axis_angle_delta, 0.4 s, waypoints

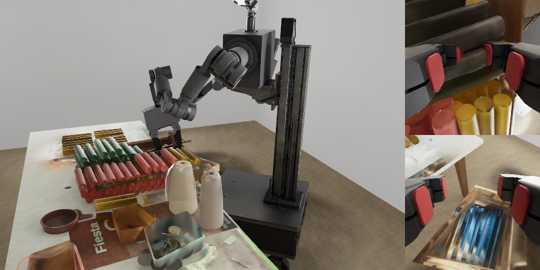R 707 -427 75, 75 -3 -66, -4 -100 0, 106. L 466 125 58, -10 -19 -98, -77 -61 20, 21. Base. Head 44 48. Camera -380 1855 863, 33 -88 -34, -93 -36 0

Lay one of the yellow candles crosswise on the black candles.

right position: 0.0 0.1 0.0; rotation: 0.94 -0.33 -0.04 0.1
left position: 0.0 -0.2 0.3; rotation: 0.57 0.69 -0.46 0.4; gripper: 2.7
head: -0.1 0.0
